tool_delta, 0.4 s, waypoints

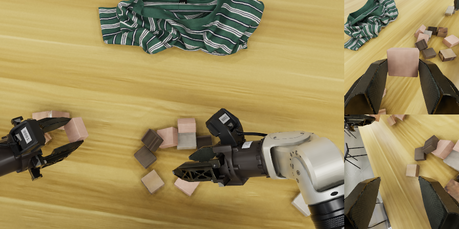R 24 659 148, -80 60 7, 52 62 58, 45. L -155 664 198, 77 43 46, 47 10 -88, 34. Camera 774, 0 95 32, 100 0 0

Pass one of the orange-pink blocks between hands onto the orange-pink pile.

R474522516460472469497 L449441457498441492466
